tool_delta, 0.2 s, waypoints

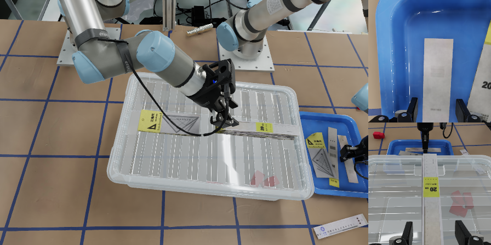R 176 566 352, 71 70 -6, -7 -1 -100, 56. L 678 813 320, 3 100 -1, -99 4 10, 51. Camera 830, 5 87 49, 100 -6 0

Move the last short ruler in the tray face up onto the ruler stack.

R508500470500500500501 L500500503500501500484
